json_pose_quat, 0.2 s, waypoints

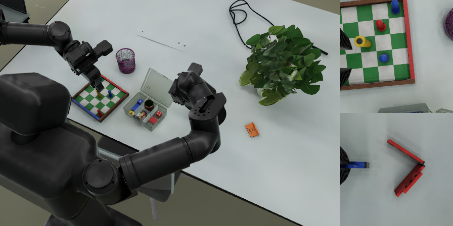R 534 -263 56, 26 -17 -95, -6 -99 16, 4. L 406 131 125, 9 -5 -99, -33 -95 2, 25. Camera -166 -492 1236, 46 23 -86, 44 -90 0
{"right": {"position": [0.534, -0.263, 0.056], "rotation": [0.082, 0.987, -0.022, 0.134], "gripper": 0.004}, "left": {"position": [0.406, 0.131, 0.125], "rotation": [0.016, 0.985, -0.164, 0.048], "gripper": 0.025}}

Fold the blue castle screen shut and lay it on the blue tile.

{"right": {"position": [0.535, -0.247, 0.115], "rotation": [0.073, 0.988, -0.028, 0.135], "gripper": 0.000}}
